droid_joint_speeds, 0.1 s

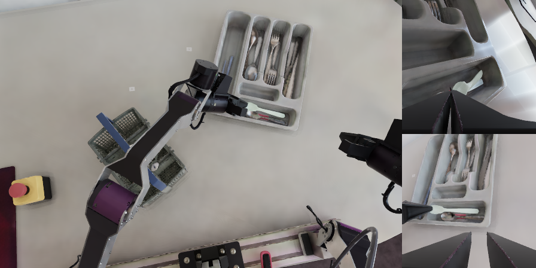R joints -30 50 48 -54 -27 1, 226 -341 218, 64 11 -76, -27 -90 -35, 15. L joints -38 144 110 -15 41 -13, 396 -178 67, 0 -82 -58, -67 -43 60, 2. Camera 147 -1 762, 26 -5 -96, -19 -98 0

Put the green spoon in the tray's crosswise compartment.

[0.00, 0.00, 0.00, 0.00, 0.00, 0.00, 0.81, 0.01, 0.02, 0.06, -0.04, 0.02, 0.00, 0.80]
